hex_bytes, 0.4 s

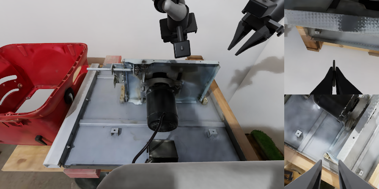R 272 199 383, -47 88 -9, -51 -19 84, 24. L 122 226 474, 21 87 44, -98 21 5, 4. Base. Camera 629, 0 71 70, 100 0 0

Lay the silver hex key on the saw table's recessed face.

8547E17EF7CA84780CBBB9066407598F86CDB34FFF800800800
